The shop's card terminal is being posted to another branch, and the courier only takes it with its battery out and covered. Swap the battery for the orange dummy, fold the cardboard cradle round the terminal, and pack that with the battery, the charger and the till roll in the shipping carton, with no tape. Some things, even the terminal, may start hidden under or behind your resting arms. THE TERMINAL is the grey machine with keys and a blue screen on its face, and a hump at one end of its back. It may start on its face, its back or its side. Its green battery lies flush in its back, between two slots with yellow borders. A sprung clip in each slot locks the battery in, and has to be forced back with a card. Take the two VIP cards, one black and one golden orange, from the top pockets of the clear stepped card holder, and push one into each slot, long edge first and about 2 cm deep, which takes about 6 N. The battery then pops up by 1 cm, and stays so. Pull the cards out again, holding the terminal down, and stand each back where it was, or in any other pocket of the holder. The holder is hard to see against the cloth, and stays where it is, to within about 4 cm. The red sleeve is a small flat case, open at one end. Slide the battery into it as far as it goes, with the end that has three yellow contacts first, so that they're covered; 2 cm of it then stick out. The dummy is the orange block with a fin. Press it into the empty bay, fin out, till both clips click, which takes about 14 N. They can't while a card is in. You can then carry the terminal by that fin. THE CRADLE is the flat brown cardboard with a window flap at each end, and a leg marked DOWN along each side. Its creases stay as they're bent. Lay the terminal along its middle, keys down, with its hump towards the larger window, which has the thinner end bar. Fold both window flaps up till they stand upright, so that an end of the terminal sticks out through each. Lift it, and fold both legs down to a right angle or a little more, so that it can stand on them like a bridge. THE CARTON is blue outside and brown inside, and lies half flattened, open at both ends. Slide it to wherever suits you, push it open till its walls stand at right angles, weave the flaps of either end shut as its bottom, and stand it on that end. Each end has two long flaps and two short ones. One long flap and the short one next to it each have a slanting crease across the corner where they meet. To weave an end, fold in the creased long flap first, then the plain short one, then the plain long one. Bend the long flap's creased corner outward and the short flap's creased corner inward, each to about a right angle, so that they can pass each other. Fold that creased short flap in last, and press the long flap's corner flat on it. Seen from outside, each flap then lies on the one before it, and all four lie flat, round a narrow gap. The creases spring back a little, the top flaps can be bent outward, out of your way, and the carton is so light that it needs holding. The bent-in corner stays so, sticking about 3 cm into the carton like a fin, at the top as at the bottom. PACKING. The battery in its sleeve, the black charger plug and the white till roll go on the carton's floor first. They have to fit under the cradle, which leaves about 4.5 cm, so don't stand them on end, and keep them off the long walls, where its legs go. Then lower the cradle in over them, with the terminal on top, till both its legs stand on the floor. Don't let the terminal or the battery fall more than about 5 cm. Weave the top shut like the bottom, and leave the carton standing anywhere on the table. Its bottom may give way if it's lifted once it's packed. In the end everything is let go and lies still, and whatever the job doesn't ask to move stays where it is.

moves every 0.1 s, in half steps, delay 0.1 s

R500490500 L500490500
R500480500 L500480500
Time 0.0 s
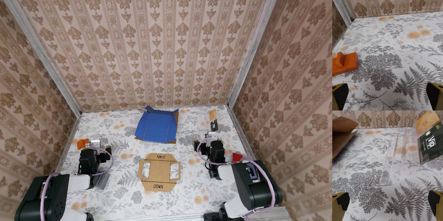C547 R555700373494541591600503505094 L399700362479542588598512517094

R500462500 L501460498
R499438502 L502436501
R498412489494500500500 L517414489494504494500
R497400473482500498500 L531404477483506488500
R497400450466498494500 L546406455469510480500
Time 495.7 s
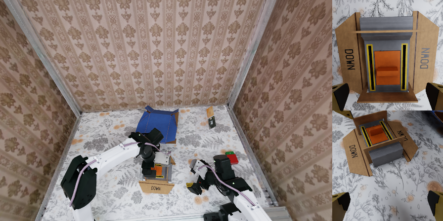C547 R528694320430562536546500589092 L483697334521598498490501401092

R505500504 L496516505500496506500
R505500504 L497520503500496506500
R505500504 L499520504500496506500
R503500503 L499520504500496506500
L499516504500496506500
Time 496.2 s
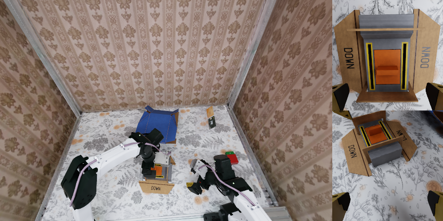C547 R528694320431562536547500588092 L483698334520598498490500400092

L499516504500496506500
L499516504500496506500
L499516504500496506500
L499516502498496506500
L499514502498496506500
L501512503
L503506503
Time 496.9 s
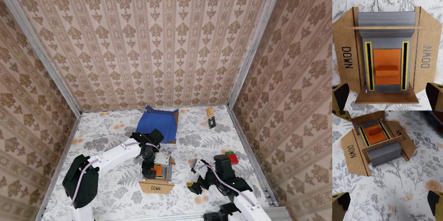C547 R528694321431562537547500588092 L483699334519598498491500400092

L502504505
L502504505
L502504505
L502504505
L502504505
L503502503
L503498503
L505496504
L505494504
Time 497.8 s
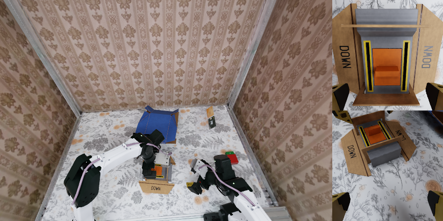C547 R528694321431562537547500588092 L482700334517599497492499400092

L505494504
L505504504503500499470
L505512504503500499470
L503522503503500499484
L502532501
L500536500
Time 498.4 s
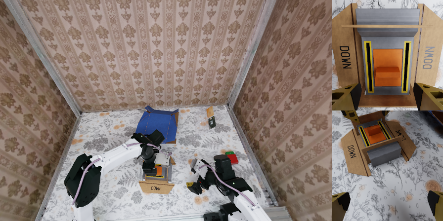C547 R528694321431562537547500588092 L482701334517599498492499400063

L504534501
L505532504
L505530504
L504522501
L502520501
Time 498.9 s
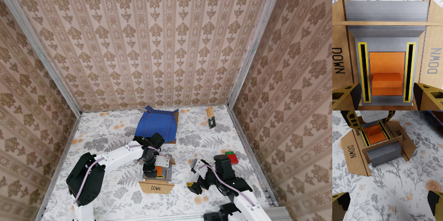C547 R528694321431562537547500588092 L482707334516599497492499400063

L504520501
L502522501
L502524501
L500526500
L502520501
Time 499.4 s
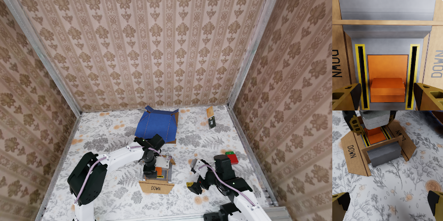C547 R528694321431562537547500588092 L482710334517599498492499400063

L500514500
L502508501
L500506500
L501506498
L499506497
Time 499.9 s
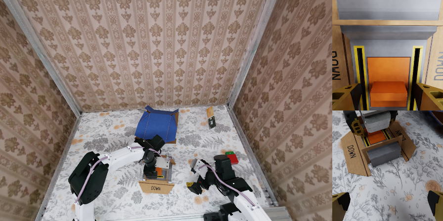C547 R528694321431562537547500588092 L483711334517599498492499400063

L499508497
L499506497
L499506497
L499506497
L499506497
L499506497
L501504498
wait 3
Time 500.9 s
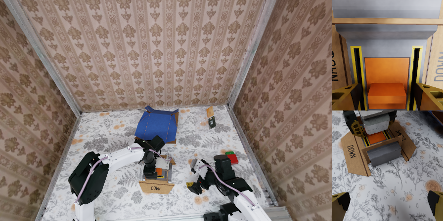C547 R528694321431562537547500588092 L482712334517599498492499400063

L499500502500500500460
L500500500500500500460
L500500500500500500460
L500500500500500500466
L500500500500500500466
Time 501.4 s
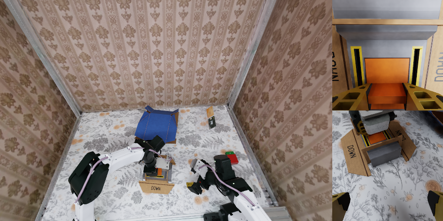C547 R528694321431562537547500588093 L483712334517599498492500400035

L500500500500500500465
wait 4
R500500500500500500460 L500498500
R500500500500500500460
R500500500500500500460 L500496500
R500500500500500500460 L500494500
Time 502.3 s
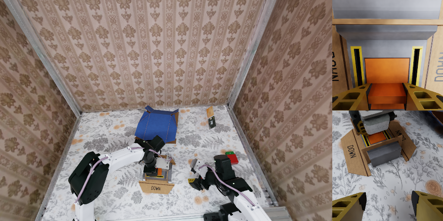C547 R528694321431562537547500588054 L483712334517599498492500400035

R500500500500500500460 L500494500
R500500500500500500475 L500492500
R500500500500500500493 L499492502
L499490502
L501488503
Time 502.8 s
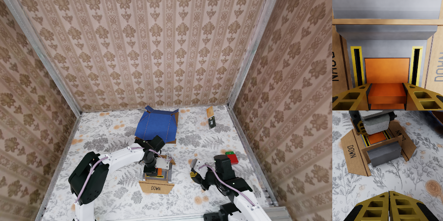C547 R528694321431562537548500588000 L483712334517599498492500400035

L501486503
L501486503
L501484503
L503482503
L501482503
L501480503
L501480503
R494484506501494504500 L501474503
R485468514502486507500 L501468503
R469450527503474516500 L501450503
R452432538506460524500 L501434503
R442434543511450529500 L503426503501512496490
R438438544514446533500 L503424503501524496490
R437448539515444535500 L500430500501538496490
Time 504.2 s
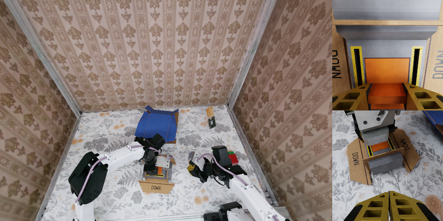C547 R524690327423559525536507593000 L483709334516599498491499400035

R437450539516444538500 L499436497501548496490
R439460540516444538500 L499442496501556498490
R440470538516444540500 L498448493499558497490
R441482534514446539500 L498452493497560497490
R446490525510450538500 L497462490494556498490
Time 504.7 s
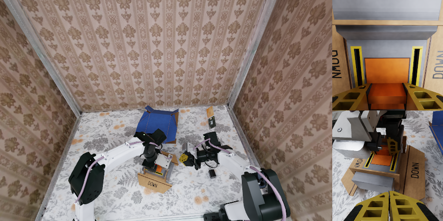C547 R514689338411545503507507600000 L484701336515599497465503407035

R456490510506458532500 L496470488492546499490
R463492497503464529500 L496470488492540499490
R469494491498470525500 L495470490492536497490
R472498490495474521500 L497468490492534497490
R476500489491478518500 L497470490492530497490
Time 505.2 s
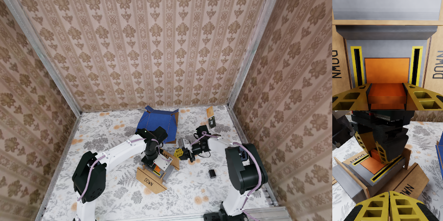C547 R508691345407535487486498599000 L484699336513599494442503418035

R482494485488484515500 L495472490491524497490
R484494486486486514500 L494474487491522497490
R485496484486488514500 L496474488491522497490
R481500487485488514500 L495472490491524497490
R484500486485488514500 L497472490491522495490
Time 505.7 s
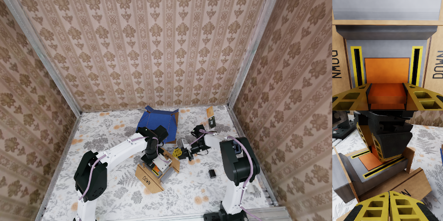C547 R507694346407533482479495598000 L485697336511599493432502427035

R486492486485490514500 L495472490491520497490
R486488485483494511500 L493472489491518497490
R490486481483496511500 L495474490491514497490
R489486483483496511500 L493476489491510497490
R489486483483496511500 L493478489491506497490
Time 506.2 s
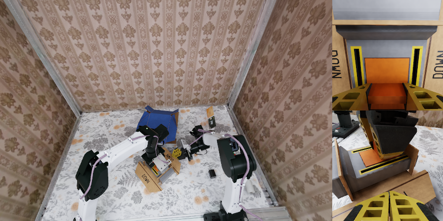C547 R506695346407532479476494597000 L485696336510599492426502433036

R489486483484496509500 L493478489491504497490
R489486483482496508500 L493478489491504497490
R489486483482496508500 L493480489491504497490
R489486483484496509500 L495480490491502497490
R489486483482496508500 L495478490491502497490
R489486483482496508500 L495478490491502497490
R489486483482496508500 L495478490491502497490
R489486483482496508500 L495478490491502497490
R489486483482496508500 L495478490491502497490
R490488486485496507500 L495482490492502497490
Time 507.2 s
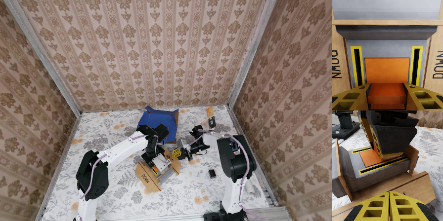C547 R505695345407530478476495597000 L485695336511599491425502434036

R495494490487498506500 L493490489494502498490
R499498491490498503500 L495496490
R500498494493500502500 L496496492
R500498494493500502500 L496496494
R501500496 L496496494
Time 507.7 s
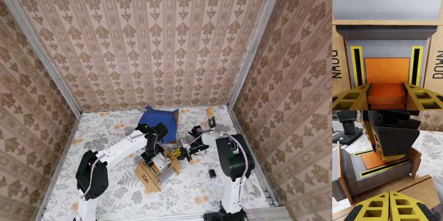C547 R505693344407527476475498597000 L485694336512599489424501435036

R501500496 L496496494
R501500496 L496496494
R501502496 L496496494
R501502496 L496496494
L496496494
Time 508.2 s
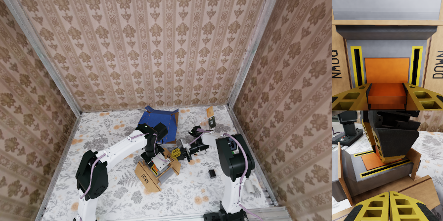C547 R504693344407526476475499597000 L485694336512599488424501435036

L497496497
L497498497
L497498497
L497496497
L497498497
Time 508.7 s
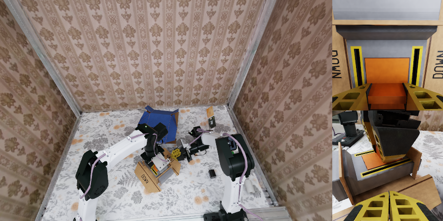C547 R505694344407526475475500597000 L484694335512599488424501435036

L497498497
L497498497
L497496497
L497498497
L497498497
R502508501 L497498497
R502516501 L497498497
R504524499501500498500 L497498497
R504528499 L499496497
R504530499 L500494500
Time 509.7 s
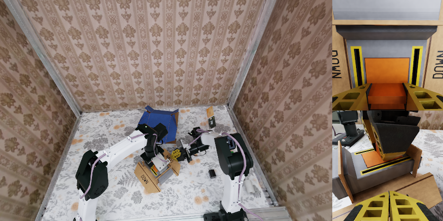C547 R505695344407526475474502597000 L484695335511599487424500435036

R504532499505500498500 L502492501
R504534499507500498500 L502492501
R506538500507500498500 L500492500
R507542498505500498500 L502492501
R508544496 L502492501
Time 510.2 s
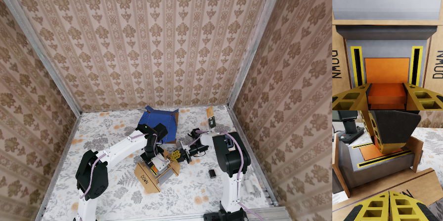C547 R504699344407526474474502596000 L484695335511599487424500435036

R506544496505502498500 L502492501
R506542496506502496500 L502492501
R504542495505502498500 L500492500
R499540496 L502494501
R494542492 L500494500
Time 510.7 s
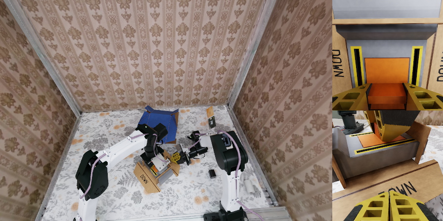C547 R505705344407526474474500596000 L484695335511599487424500435036

R491540488 L500494500
R488538485 L502492501
R483536481 L501492503
R481532481 L503492503
R480526480 L504492506
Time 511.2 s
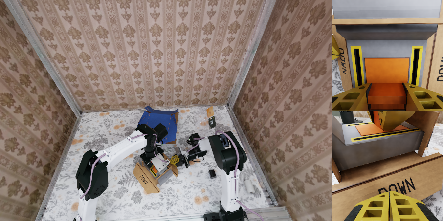C547 R503709342406525475474500597000 L483695334510598486424498435036

R484520486 L506492506
R485514488 L507492509
R487510489504502495500 L507492509504500495490
R486510486504502495500 L509492510504500495490
R484508486506500496500 L509492510506500496490
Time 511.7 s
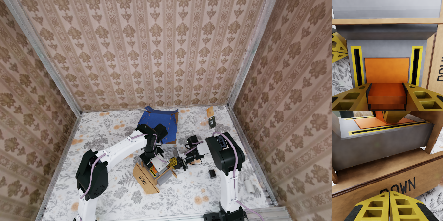C547 R500712339406525475474502597000 L483695334509598485424497435036

R483506488506502496500 L511492512506500494490
R486504491508502496500 L512492513506500494490
R489502494508502494500 L514492514506500494490
R492498497508502494500 L514492515509500493490
R494498500510502495500 L515492516509500493490
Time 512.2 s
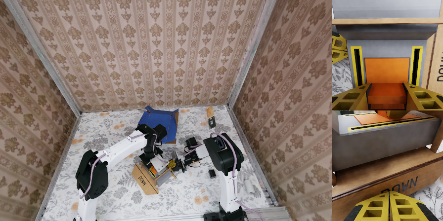C547 R498713337407524474474503597000 L482695333508598484424496435036

R496498499510502495500 L515492516509500493490
R496498499510502495500 L515492516509500493490
R497498497510502495500 L515492516509500493490
R497498497510502495500 L515492516509500493490
R497498497510502495500 L515492516509500493490
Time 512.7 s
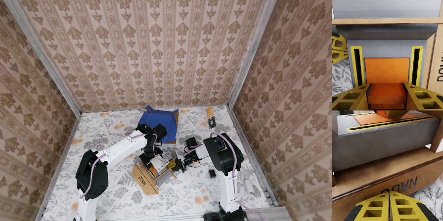C547 R498713337406524474474504597000 L482695333508598484424496435036

R496498499510502495500 L515492516509500493490
R497498497508500494500 L514492515506500494490
R497498497508500494500 L512492513506500494490
R496498499510500495500 L511492512506500494490
R496498499510502495500 L511492512506500494490
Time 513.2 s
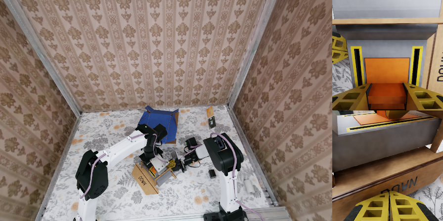C547 R498713337406524474474504597000 L482695333508598484424496435036

R496498499510502495500 L511492512506500496490
R496498499510500495500 L511494510506500496490
R496498499510500495500 L509494510506500496490
R496498499510500495500 L509494510504500495490
R496498499510500495500 L509494510504500495490
R496498499510500495500 L509494510506500496490
R496498499510500495500 L509494510504500495490
R496498499510500495500 L509494510504500495490
R496498499510500495500 L509494510504500495490
R496498499510502495500 L509494510506500496490
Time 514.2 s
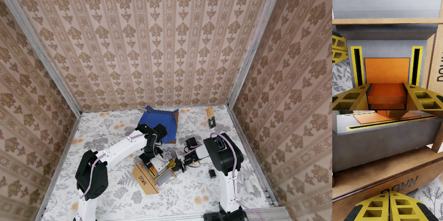C547 R498713337407525474474503597000 L482695333509598484424497435035

R498496499508502496500 L509494510506500496490
L509494510504500495490
L508496507
L508496507
L506496506
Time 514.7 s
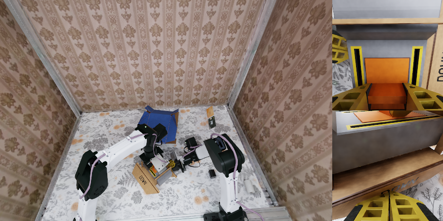C547 R498713337407527476475500597000 L483694334510598485424498435035

L506496506
L506496506
L506496506
L506496506
L506496506
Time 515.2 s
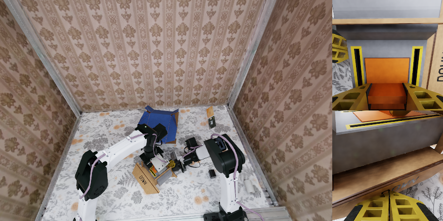C547 R498713337407528476475501597000 L483694334510598485424498435035

L506496506
L504496506
L504496506
L504496506
L504496506
L504496506
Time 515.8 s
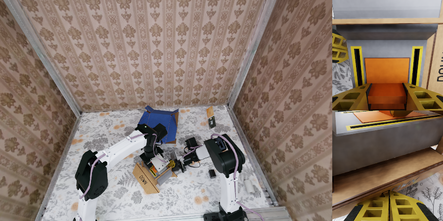C547 R498713337407528476475501597000 L483694334510598485424498435035

L504496506
L503498503
hold
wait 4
R514496509
R527492520
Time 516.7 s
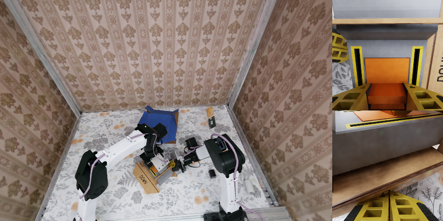C547 R498713337407528476475500597000 L483694334511598486424499435035

R541484534
R550480543
R543488528 L494504494
R548486513487498500500 L486506486495500509490
R557482506483498500500 L485506484493500508490
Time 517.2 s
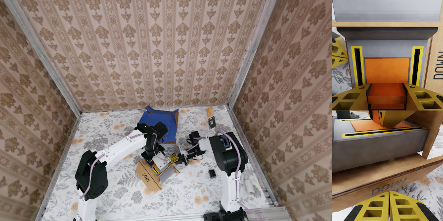C547 R503708345407529478475493596000 L486693337515598490424505435035

R556476509483500500500 L485506484493500508490
R552474504483502500500 L485506484493500508490
R534488489481500500500 L485506484493500508490
R519498488482500498500 L485506484493500508490
R515506495484502498500 L485504484493500508490
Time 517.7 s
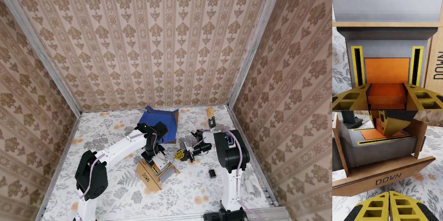C547 R510702346407528476473494596000 L486693337515598490424505435036

R513508500485502499500 L486506485493500508490
R513508505488504498500 L486504485493500508490
R513510505488504498500 L486504485493500508490
R513510507488504498500 L486504485493500508490
R513510507488504498500 L486504486495500509490
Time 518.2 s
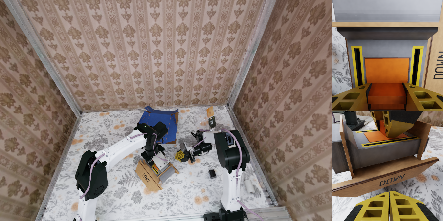C547 R510702345407528475472495596000 L486693337515598490424505435036

R513510507488504498500 L486504486495500507490
R513510507488504498500 L489504490495500507490
R513510507488504498500 L489504490495500507490
R511510506490504499500 L489504490496500505490
R508508503492502499500 L491504490496500505490
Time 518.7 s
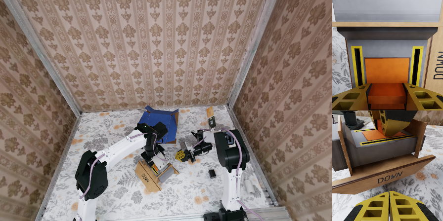C547 R511702346407528475474497596000 L485693336514598489424503435036

R503504499 L491504490496500505490
L491504490496500505490
L491504490496500505490
L491504490496500505490
L491504490496500505490
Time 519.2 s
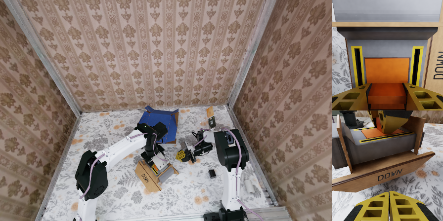C547 R511703346407528475474499597000 L485693336514598489424503435036

L492504493
L493504495
L495504496
L496504499
L498504499
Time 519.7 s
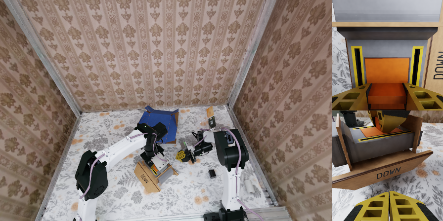C547 R512703346407528475474500597000 L484693335513598487424501435036

L498504499
L498504499
L498504499
L498504499
L498504499
L498504499
L498504499
L498504499
R515478499500508500500 L498504499499492502490
R529458496500514500500 L496504499499484502490
R540434484500528500500 L497504497499472502490
R540412472502538501500 L497504497502464501490
R522426480506530502500 L502498501504470499490
R511436493509534503500 L507494509508466496490
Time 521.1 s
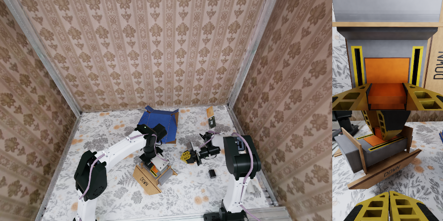C547 R518695342405529487488503599000 L483694333511598485432497427035

R506450496507540505500 L510494514510462495490
R506452483505548504500 L510498514510456495490
R502438494511552504500 L510498514510454495490
R498442506514556503500 L514498515510452495490
R493452508513560500500 L515498516510452495490
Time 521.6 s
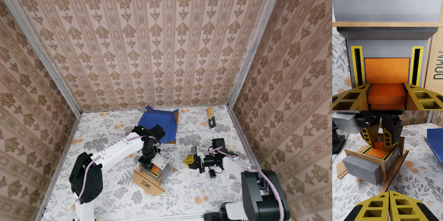C547 R520688333405528511512505599000 L481694332513598488450496414035

R486456504510562501500 L516498514510452495490
R483456505512564502500 L516498514512452496490
R483462505513568505500 L516496514513452494490
R485468505511572506500 L517496517513450494490
R485478505510578508500 L517496519513450494490
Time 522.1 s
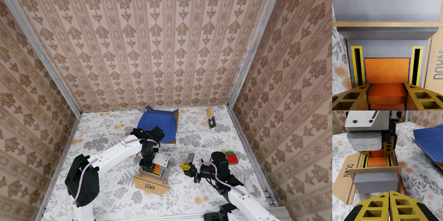C547 R514684325412531535537502593000 L481694331513599492475496403035

R488482509509582510500 L517496519513450494490
R490496511507588511500 L517496519513450494490
R494500517506596513500 L517496519513452494490
R488502517509598516500 L519496519515452493490
R481492517515596524500 L517496519515456493490
